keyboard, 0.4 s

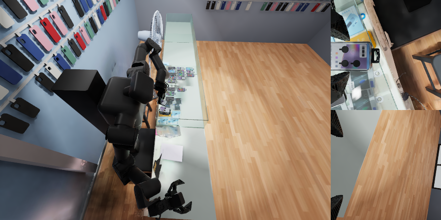R 148 888 -30, 76 60 25, 33 -2 -94, 95. L -34 1031 747, 0 100 0, 42 0 91, 57. Camera 1208, 0 85 53, 100 0 0

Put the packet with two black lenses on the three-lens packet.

L> r31 s4 q3 z19
